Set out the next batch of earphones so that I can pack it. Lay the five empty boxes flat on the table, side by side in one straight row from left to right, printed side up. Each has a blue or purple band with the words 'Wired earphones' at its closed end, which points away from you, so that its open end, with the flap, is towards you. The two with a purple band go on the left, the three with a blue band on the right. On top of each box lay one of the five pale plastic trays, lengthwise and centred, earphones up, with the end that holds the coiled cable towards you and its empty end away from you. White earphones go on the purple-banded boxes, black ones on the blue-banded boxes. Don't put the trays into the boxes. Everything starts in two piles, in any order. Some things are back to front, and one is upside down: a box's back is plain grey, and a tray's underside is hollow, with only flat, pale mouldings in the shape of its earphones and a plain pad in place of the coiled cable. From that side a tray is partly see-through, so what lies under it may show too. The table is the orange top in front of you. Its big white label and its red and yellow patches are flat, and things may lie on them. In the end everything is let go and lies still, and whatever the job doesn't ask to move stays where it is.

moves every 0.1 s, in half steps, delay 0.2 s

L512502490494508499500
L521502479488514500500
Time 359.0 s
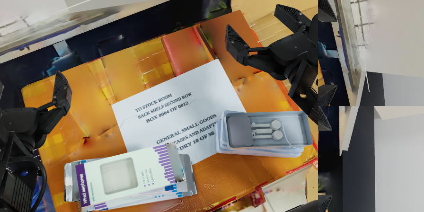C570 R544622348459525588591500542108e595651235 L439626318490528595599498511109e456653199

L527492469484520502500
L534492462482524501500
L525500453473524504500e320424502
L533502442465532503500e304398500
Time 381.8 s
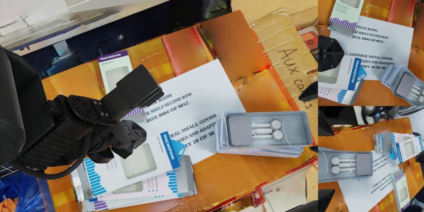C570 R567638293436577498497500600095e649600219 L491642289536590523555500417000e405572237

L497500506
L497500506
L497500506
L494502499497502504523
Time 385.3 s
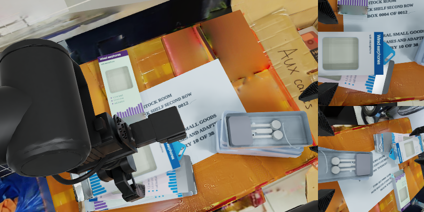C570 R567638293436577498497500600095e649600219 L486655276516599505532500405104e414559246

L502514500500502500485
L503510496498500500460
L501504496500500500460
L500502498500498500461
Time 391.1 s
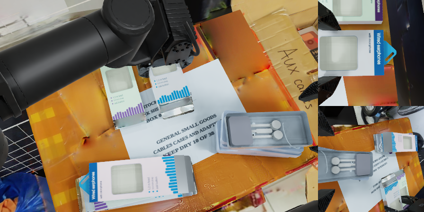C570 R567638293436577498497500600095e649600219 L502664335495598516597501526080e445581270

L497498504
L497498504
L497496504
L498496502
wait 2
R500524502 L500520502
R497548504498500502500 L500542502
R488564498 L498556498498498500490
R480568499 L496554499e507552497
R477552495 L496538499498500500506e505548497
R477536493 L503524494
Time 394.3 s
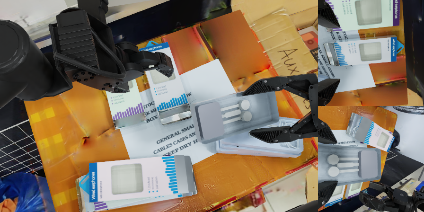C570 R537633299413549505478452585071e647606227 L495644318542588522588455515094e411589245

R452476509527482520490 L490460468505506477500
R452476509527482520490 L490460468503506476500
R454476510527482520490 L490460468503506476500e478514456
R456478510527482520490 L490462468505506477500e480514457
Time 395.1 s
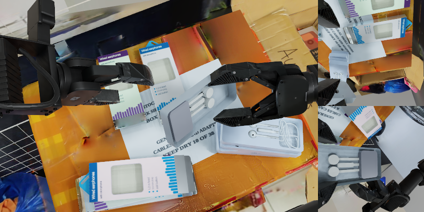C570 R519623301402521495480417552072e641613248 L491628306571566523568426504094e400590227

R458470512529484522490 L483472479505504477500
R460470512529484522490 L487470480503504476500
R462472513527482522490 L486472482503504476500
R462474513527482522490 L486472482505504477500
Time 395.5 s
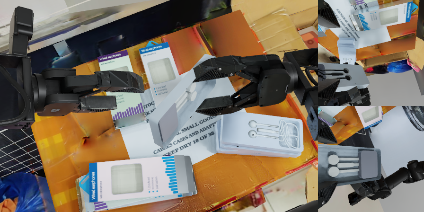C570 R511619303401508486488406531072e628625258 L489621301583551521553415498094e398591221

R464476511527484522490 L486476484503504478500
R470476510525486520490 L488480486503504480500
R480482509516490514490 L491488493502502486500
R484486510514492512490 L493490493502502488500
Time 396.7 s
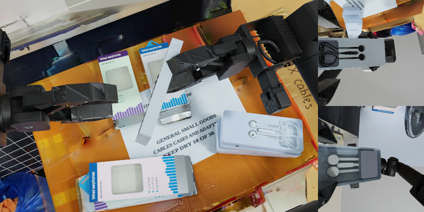C570 R498612305409487459517402492072e596631280 L486610293597518516519402489094e397596215

hold
hold
hold
hold
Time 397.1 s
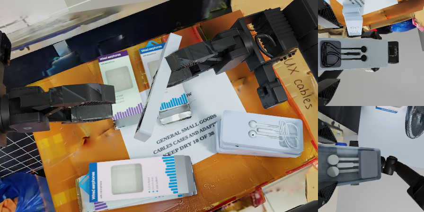C570 R498611305410488458518402490072e596628283 L486610293597517516519402489094e398597215

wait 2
L524504503
L548508507500502502500
L567510499498506502500
Re524486503 L567508499
Re529482506 L551504497500504502494
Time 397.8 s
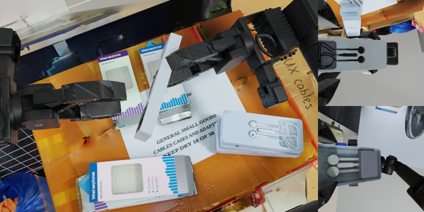C570 R499611305410488458518402489072e597627283 L493612295597518516520403490094e399598217

R500506498 L535502495500504500494
R498504498 L518500499500502500460
L511500495500502500460
Re518486505 L507500495500500500460
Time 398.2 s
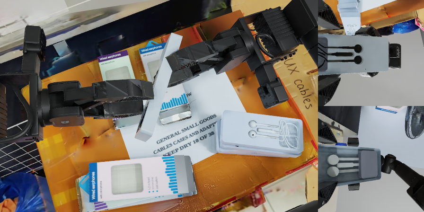C570 R499611305410488458518402490072e600625284 L499613296597519515521403490083e400599220

Re518486505 L505500497502500500460
L505500495502502500460
L505500495500502500460
L505500495
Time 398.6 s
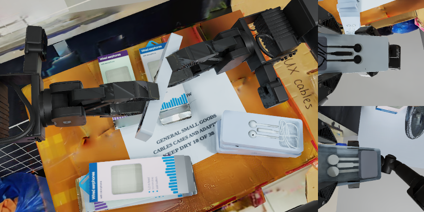C570 R499611306410488458517402489072e602624284 L500613296597519516521403490072e400599220

R498498498500500500514 L505500495
R498498500500500500513 L505500495
R498500500500500500511 L505500495
R500500500500500500505 L505500497
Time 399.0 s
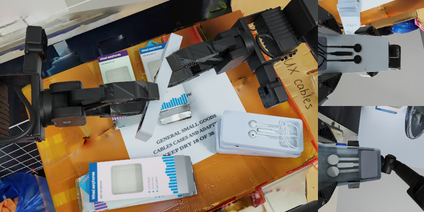C570 R499611305410488458518402490079e602624284 L500613296597519515521403490072e400600220

hold
hold
hold
hold
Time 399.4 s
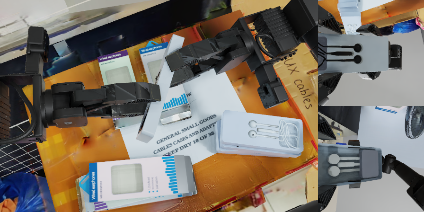C570 R499611305410488458518402490083e602623284 L500613295597519515521403490072e400600220

R500502500500500500509
R502502502500500500509
R513502506500500500507 L498498500
R523502511e527476506 L496498499
R538506518498504498500e544468504 L486498498
R548516517497504493500 L476498499
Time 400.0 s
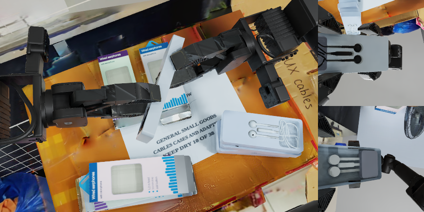C570 R501611306410487458519402490092e604622284 L500613295597519514521403490072e400599220

R551522511489508492500 L470506510501496506490
R552526505482512487500 L471512516500494512490
R549536495474516482500e593460459 L482524524501490520490
R546542488471518480500e598452451 L493534531501488524490
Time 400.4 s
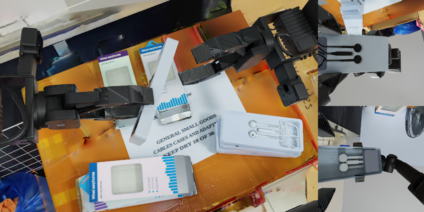C570 R511613309407489464513401497092e615617281 L496614295596523515525404490072e399598219

R546550478471518478500 L506536527500490526490
R544548478471518480500 L510538528500490526490
R545544480469518479500 L512538528500490526490
R545542482469518479500 L512538528500490528490
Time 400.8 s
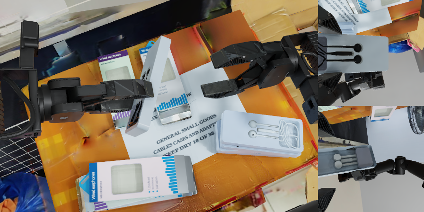C570 R519620307402495480502401516092e632608271 L495623302588542523544411493072e399596221

R543540480469518479500 L512536528500490528490
R541540480469518477500 L512534526500490528490
R541540480469516477500 L512536526500490528490
R541538480469516479500 L512536526500490528490
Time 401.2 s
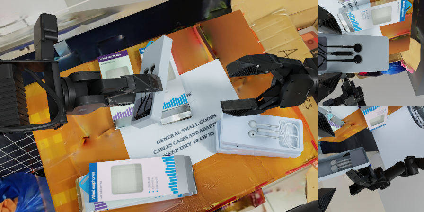C570 R528626305400505494493408538092e643594263 L497631308574560530563422498072e401596226

R541538482471518480500 L512536526500490526490
R541536482471518480500 L513534524500492526490e525516538
R539534481469518479500 L513534524500490528490e528518542
R539532483469518479500 L515532524500490528490
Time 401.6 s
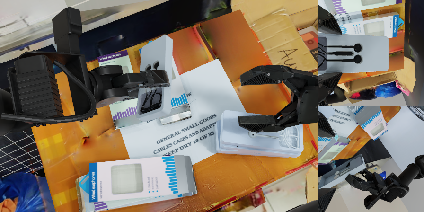C570 R536633302402518504488420559092e647577258 L498639314557574535578438503072e405597233

R537532483471518480500 L513534520498490528490
R537532483471518480500 L511532522500490528490
R535530483468518481500 L511530522500490528490
R535528483470518482500 L511530522500490528490
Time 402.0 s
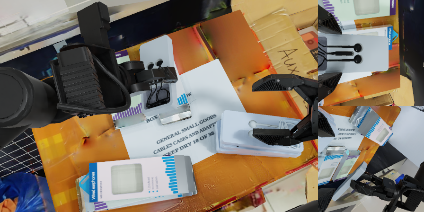C570 R543638300407534512487437576092e646562255 L500647319537584539589456510072e411600242

R533528482471518480500 L506530525500490528490
R533526484469518479500 L503532525498488528490
R530524486470518482500 L503530525500488528490
R530524486470518482500 L503528523500488528490
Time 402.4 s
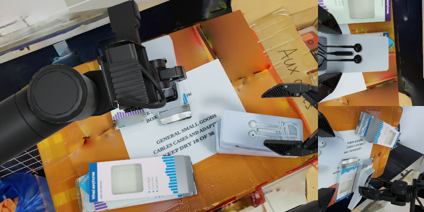C570 R550643297414549516492457590092e643549253 L502652323516590541596476517072e420600252

R528522486470518482500 L501526520498488526490e546468545
R524518487474516482500 L501524518499490522490e540458542
R514512490484508488500 L493514517502494516490
R511508494485508490500 L494512511501496510490
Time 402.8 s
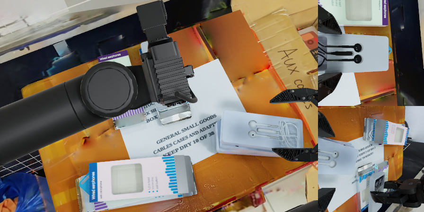C570 R555648295423562515501477597092e638539253 L503658327496591541597493524072e429598260

R511508495483510490500 L496512514499494508490
R511510494482510487500 L498512514499494508490e519462519
R507506495489506492500 L497508510499496504490e512452516
R507506495487506490500 L490504513
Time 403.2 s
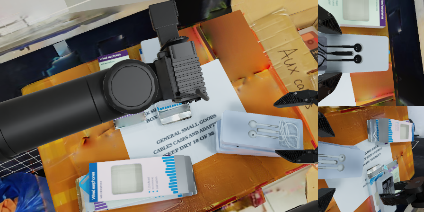C570 R558650295429570513507489599092e633533254 L504660328490591540597499526072e434594263

R511508494480512487500 L494510513
R509506493482510487500 L497512510
R505504497491504495500 L497506506e507478507
L497504504e505478507
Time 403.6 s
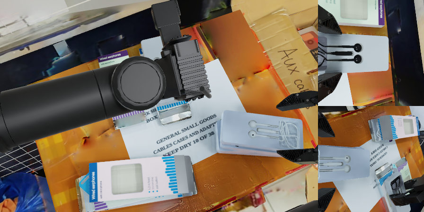C570 R560651294436576509514500599092e629529254 L503661330489591541597500526072e435589265

L493498505
hold
hold
hold
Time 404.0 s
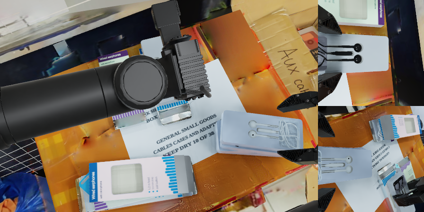C570 R560651294436576509514501599092e629529256 L503662330489591541596500526072e436588266

hold
R490516501 L498512502502498502490
R482532501500502500500 L497524504
R478536499 L498528500
R478532499 L496526501e504494503
R486520500500500500471 L498516502502498500514e505486505
R492512501500500500471 L495506503502498502508
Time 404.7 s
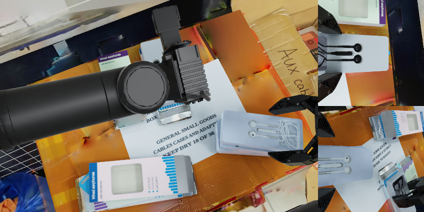C570 R556657294436576509515501599092e631534259 L503667331488590541596500527072e437588266

R498506500500500498460 L500496500500500500506
R500502500500500498460 L502492498
R502500498500500500460 L502482500
R502498498500500500460 L502474498e500472502
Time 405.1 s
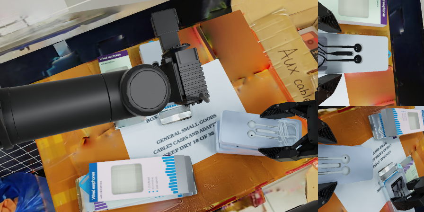C570 R555659294436576509515501599072e631536261 L502667331487590542596501528079e437586267

R502486500 L497466495e492464499
R500474502 L487462494
R487466508502506498490 L472466484
R474462512500510498490 L463468478
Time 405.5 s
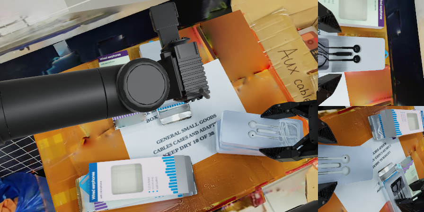C570 R555656294436576509515501599072e630534260 L501661330488590541596500528079e434582265

R453470519500514500490 L453470473500502500507
R442480526502518500490e496504512 L448470468500502500507e450462467
R432488523500518500490e500518528 L446472468500500500509e453458465
R428492522500520500490 L445474472502500502506
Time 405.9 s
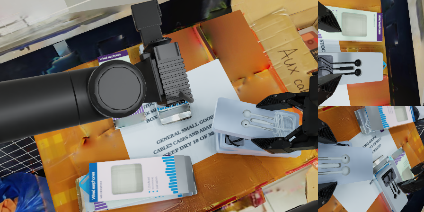C570 R547651299438577517528501596072e627531260 L492656325488590541596500527083e426577261

R450496511502510502490 L466484481
R450500507500510502490 L469484479500502500505
R442502522498522500490 L457480474
R452500509500512500490 L466484483e476474472
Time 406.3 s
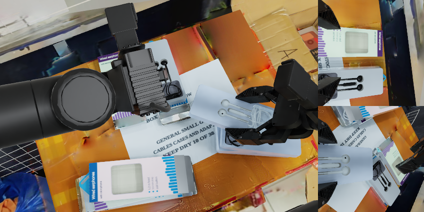C570 R537650304441576526541500591072e626535267 L483652321488590542596501527090e418572254

R452504507500510500490 L469484479500500500505e478472473
R443506520498520500490 L457478474
R456504510498510500490e470518542 L470486482
R456506508500510500490e466520542 L472486482
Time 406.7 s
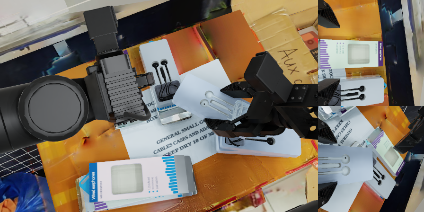C570 R526650309445576534553500584072e619538277 L475648316487590542596500528095e413568247

R446506523500522500490 L459482474
R432508521498522500490 L449478473
R433510519500520500490 L454478471
R435512519500522500490 L456478471e473484448
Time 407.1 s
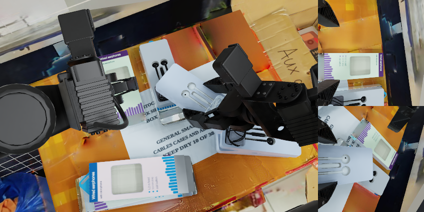C570 R516651313451577541565501576072e608541287 L467644312487590542596501528096e406566238

R435514517498522500490 L455478473e475486446
R435512517500522500490 L455478475
R437512517500522500490e429538532 L457480476
R439514514498522500490e432542527 L459480474
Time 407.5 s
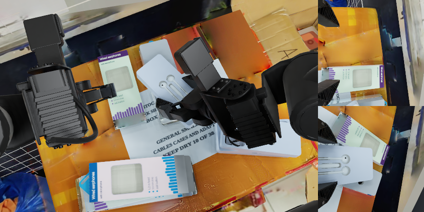C570 R504652319459576550578500563072e592546296 L457640307487590542596501528096e401565227

R441512516498522502490 L459480476
R443512516500522502490 L461480476
R447514517500524500490 L461482478
R448514513500524500490 L463482478
